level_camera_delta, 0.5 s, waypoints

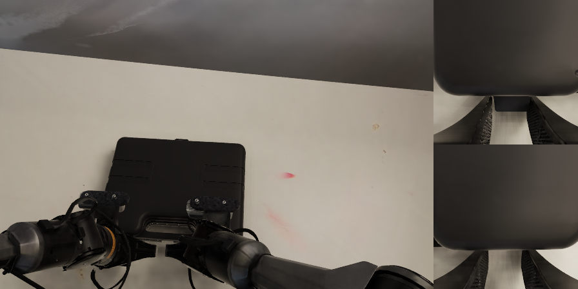R 0 716 244, 4 96 28, 100 -2 -9, 26. L -182 715 255, 1 96 29, 100 1 -7, 26. Camera 736, 0 82 57, 100 0 0

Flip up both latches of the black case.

R499494497467500503487 L502492498457501504487
